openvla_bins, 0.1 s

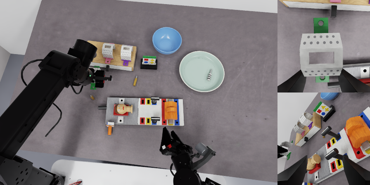R 103 136 611, -27 -73 63, 61 38 70, 52. L -176 -43 684, 2 8 100, 100 8 -3, 43. Camera 763, 0 -31 -95

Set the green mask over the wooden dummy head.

128 128 128 128 128 128 143 133 138 124 128 128 126 0
